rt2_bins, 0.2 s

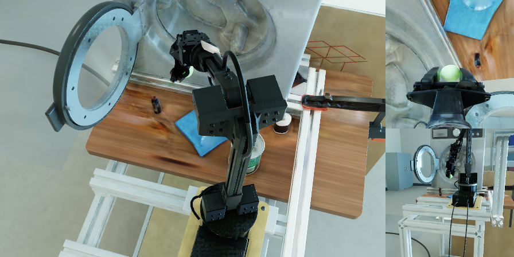R 269 158 144, 35 23 -91, -88 41 -24, 37. Camera -269 -17 864, 48 14 -86, 28 -96 -1

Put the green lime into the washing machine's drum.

0 151 121 133 125 125 116 138
